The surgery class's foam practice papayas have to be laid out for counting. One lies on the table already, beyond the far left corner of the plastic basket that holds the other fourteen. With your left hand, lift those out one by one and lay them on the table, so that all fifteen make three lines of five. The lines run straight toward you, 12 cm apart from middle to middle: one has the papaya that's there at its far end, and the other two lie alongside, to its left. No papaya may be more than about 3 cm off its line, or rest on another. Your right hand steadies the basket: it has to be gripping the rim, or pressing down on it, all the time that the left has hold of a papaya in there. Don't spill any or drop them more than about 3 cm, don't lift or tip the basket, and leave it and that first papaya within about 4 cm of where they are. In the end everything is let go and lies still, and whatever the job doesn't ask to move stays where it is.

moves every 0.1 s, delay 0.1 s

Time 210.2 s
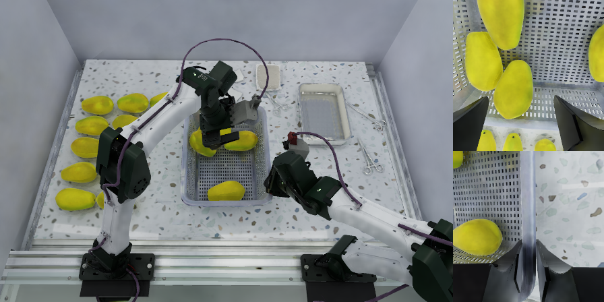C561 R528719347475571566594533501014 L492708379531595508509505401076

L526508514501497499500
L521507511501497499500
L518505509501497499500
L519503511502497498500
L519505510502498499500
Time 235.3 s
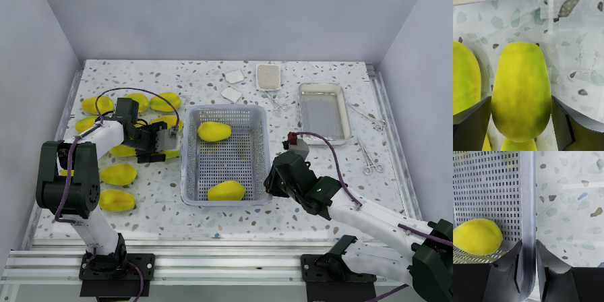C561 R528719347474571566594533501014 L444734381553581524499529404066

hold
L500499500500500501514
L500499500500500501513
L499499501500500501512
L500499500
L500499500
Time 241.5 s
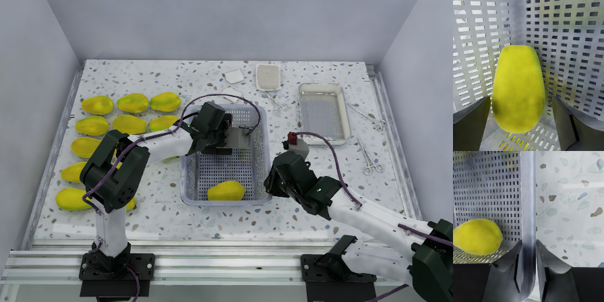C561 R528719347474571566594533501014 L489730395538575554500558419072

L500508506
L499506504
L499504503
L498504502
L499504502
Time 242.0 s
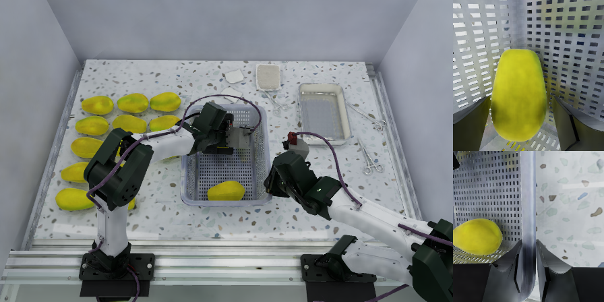C561 R528719347474571566594533501014 L489731396537575554500559419072

L498504502
L498502502
L498499502
L499498501
L500498501
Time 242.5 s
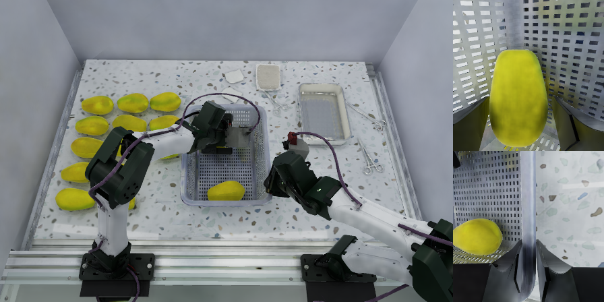C561 R528719347474571566594533501014 L489733396538577552500556417072

L501497501
L501498501
L501498501
L501498501
L500498501
L500498501
L501498501
hold
L500498501501499500464
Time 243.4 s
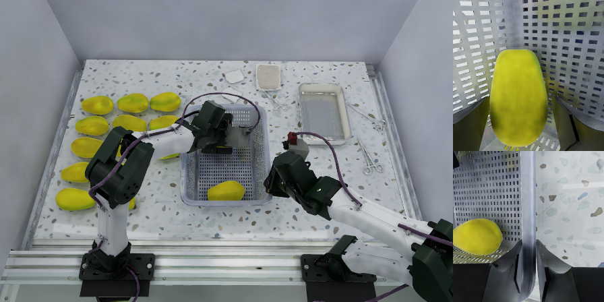C561 R528719347474571566594533501014 L489733396538577551499556417072

L500498501501499500464
L500499500500499500470
L500499500500499500471
L500499500500499500471
L498486494
L496473489
L494455481499499500490
L492438475498500499490
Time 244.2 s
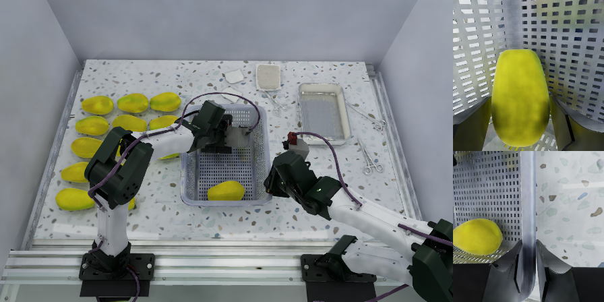C561 R528719347474571566594533501014 L487731394536579550498554416066

L489426471498500497490
L487425467496500497490
L480436460493500498490
L474448454490501499490
L468465453489502500490
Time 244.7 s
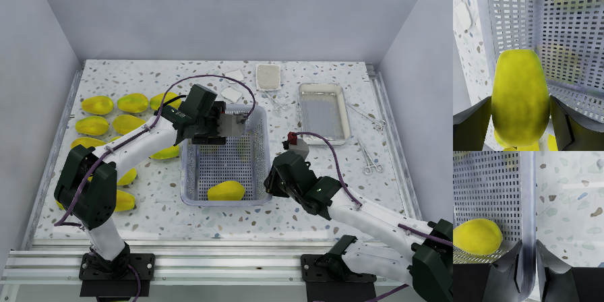C561 R528719347474571566594533501014 L482704386539577551501555416066

L466474453489502499490
L466481460490501499490
L464490462491501499490
L463500460491502500490
L464507459491503500490
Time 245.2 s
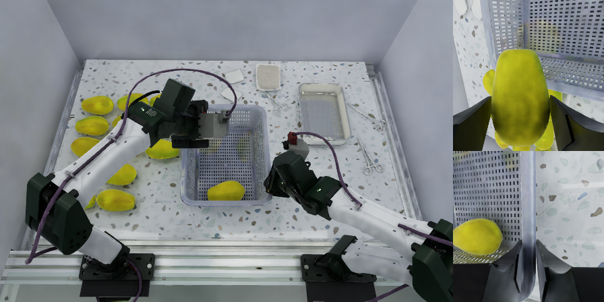C561 R528719347474571566594533501014 L470693374540580546503549413066

L464515459491504500490
L466519461491504500490
L469523463492505500490
L472529465492505499490
L474534467492505499490
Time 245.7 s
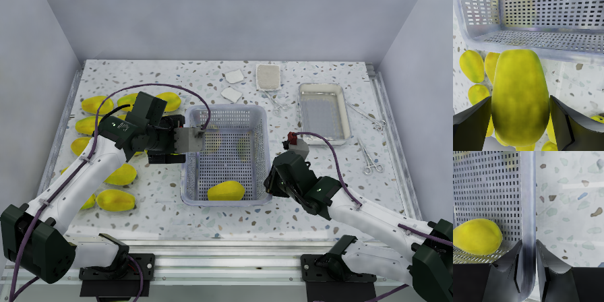C561 R528719347474571566594533501014 L456698363539583540502543410066

L477535470493505498490
L481539476493505498490
L485541482494505497490
L489541487495505497490
L493542495496505496490
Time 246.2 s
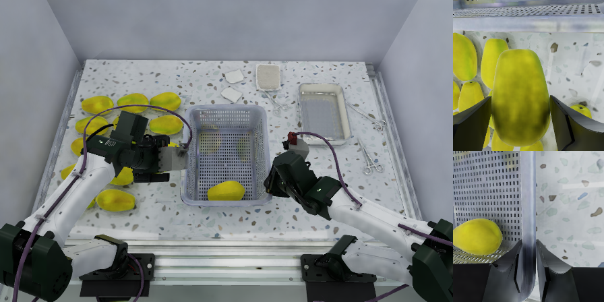C561 R528719347474571566594533501014 L446712355538587532502533406066

L498540501498505496490
L501539505498505496490
L503531504498505496490
L505526504499504496490
L505521504500503496490
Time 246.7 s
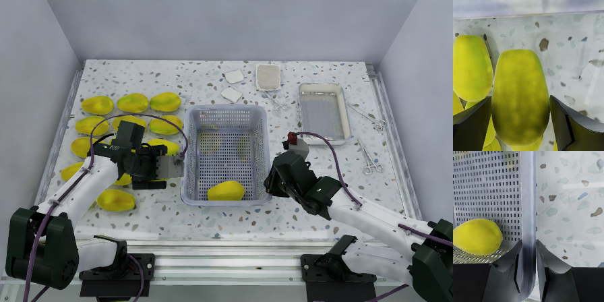C561 R528719347474571566594533501014 L444724356539588528501530405066

L505522503499503496490
L504522501498503496490
L504518499498503497490
L504516498499503497490
L504516496499502497490
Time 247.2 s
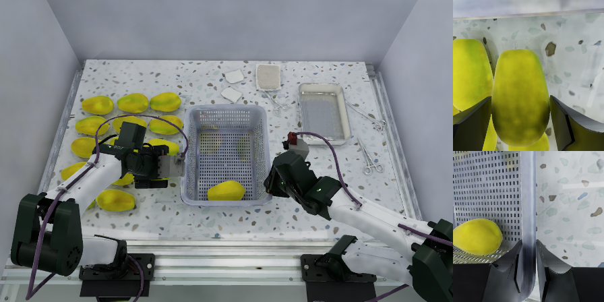C561 R528719347474571566594533501014 L444728359540587528500531405066

L504517496498502497490
L504518495498502497490
L504516496498502497490
L503513495498502497490
L503510494498502497490
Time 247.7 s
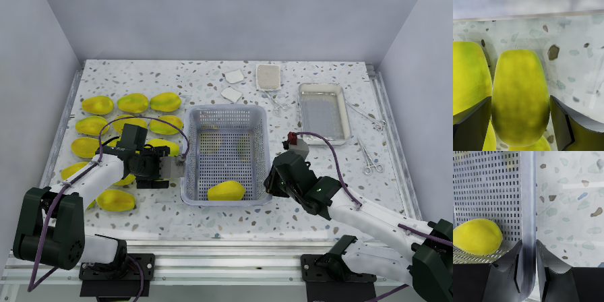C561 R528719347474571566594533501014 L445732360540587529500532405066

L503509493498502497490
L503509492497502497490
L503509491497502497490
L502509490497502497490
L502508491497502498490
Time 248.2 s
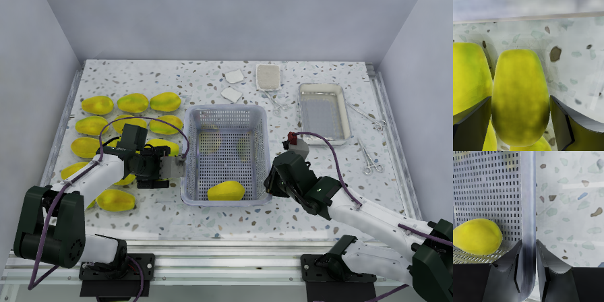C561 R528719347474571566594533501014 L445733360542586528500531405066

L502505495498502498490
L502501499
hold
hold
hold
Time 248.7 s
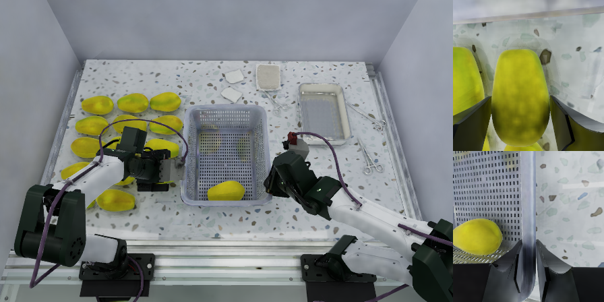C561 R528719347474571566594533501014 L445734358544586526499529404066

hold
hold
L499500500500499501514
L499500500500499501513
L499500500500499501512
hold
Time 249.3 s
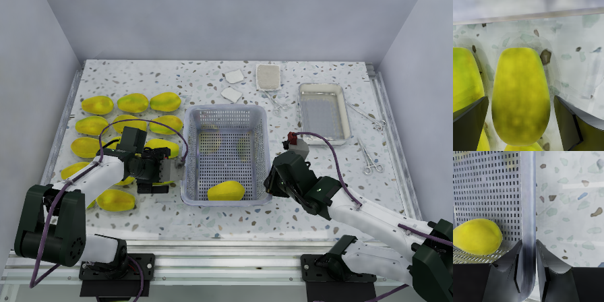C561 R528719347474571566594533501014 L445734358544586526499529404078

hold
hold
hold
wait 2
L500486496
L500472491
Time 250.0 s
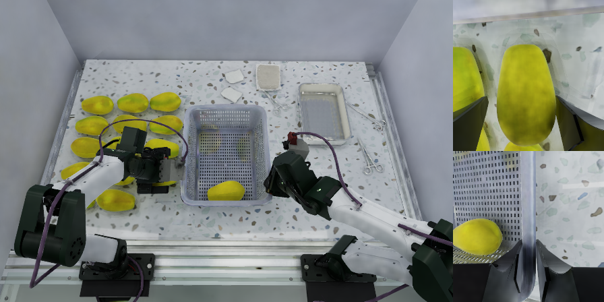C561 R528719347474571566594533501014 L445734358543586526499529404078

L504455487494500498500
L509442485487499495500
L519441485479499493495
L529449478471500491495
L540463474464500491500
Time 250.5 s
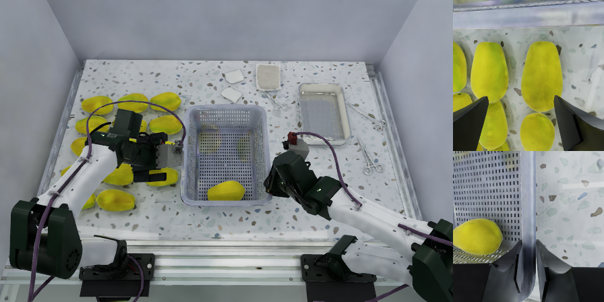C561 R528719347474571566594533501014 L448713360546586523502525403074

L546471473461500490500
L549478476462499491500
L548481478465498491500
L540485479470498493500
L540490480471498493500
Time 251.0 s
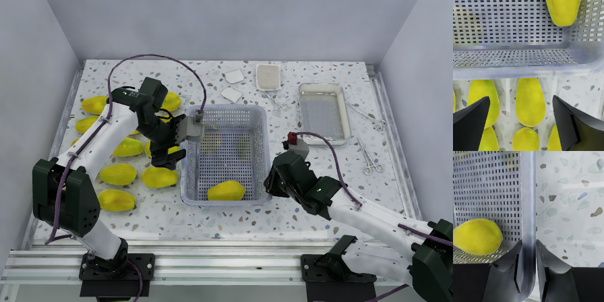C561 R528719347474571566594533501014 L464706359552585495501494400073

L543494483471498493500
L540496486474498493500
L540505486474498493500
L536508485475498493500
L535508486476498493500
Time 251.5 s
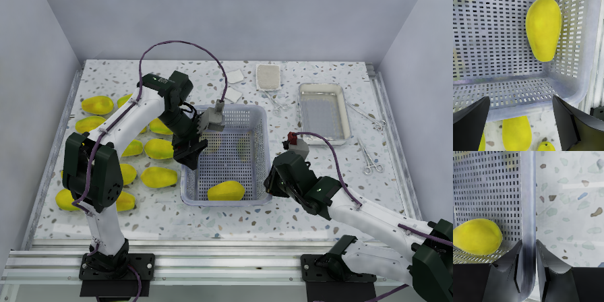C561 R528719347474571566594533501014 L479708358556579473502467406073

L526503488481499494500
L522502489484499494500
L518500490486499494500
L518501490486499495500
L517502490486500495500
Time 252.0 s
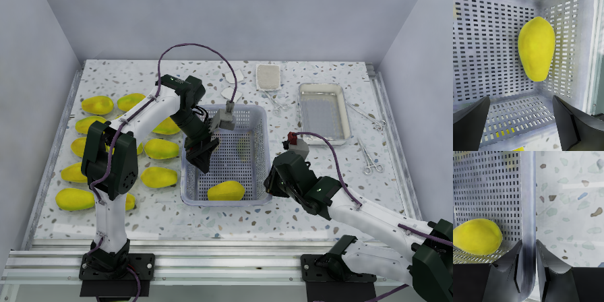C561 R528719347474571566594533501014 L485713358558573464502455411073

L515502490487500496500
L513499490488500496500
L512497491489500496500
L512497491489500496500
L512498490489500496500
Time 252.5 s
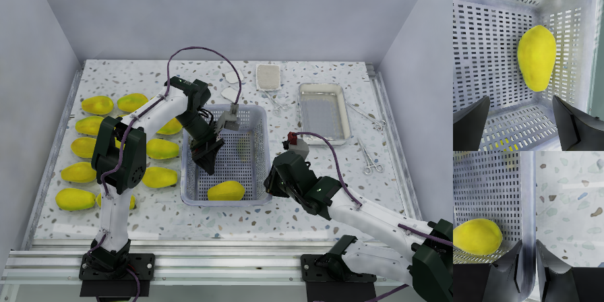C561 R528719347474571566594533501014 L489717358559569458501447415073

L510496490490499496500
L508494490491499496500
L506491491493499496500
L506491491494500497500
L505492492494500497500
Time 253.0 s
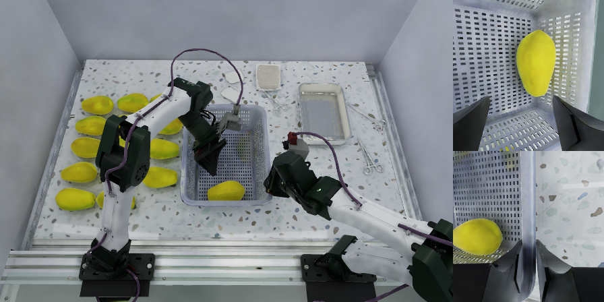C561 R528719347474571566594533501014 L490718357560567456501445417073

L505492492494500497500
L504493493494500497500
L503495494496500498500
L502498496497500499500
L500500498
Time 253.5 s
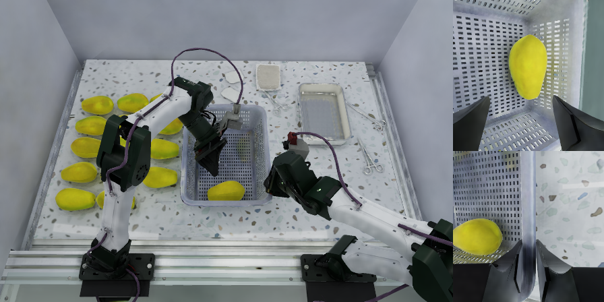C561 R528719347474571566594533501014 L492716355562563453500440420073

hold
hold
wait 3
L505512493500500502500
L509522485
L511528480499500503500
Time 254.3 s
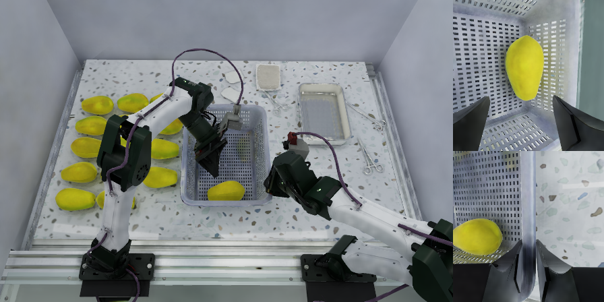C561 R528719347474571566594533501014 L492718353561562451500438421073

L512527480
L512519489504498501500
L510514495505498499500
L509509497506498499500
L507503501507498498500
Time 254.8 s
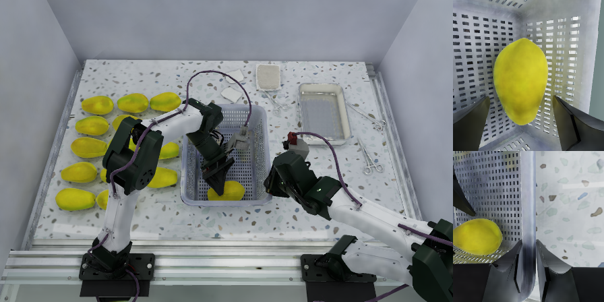C561 R528719347474571566594533501014 L495728345558562447502434425073

L506501500506498498500
L505499499506499498500
L505498499506499498500
L505497499506499498500
L505499498506499498500
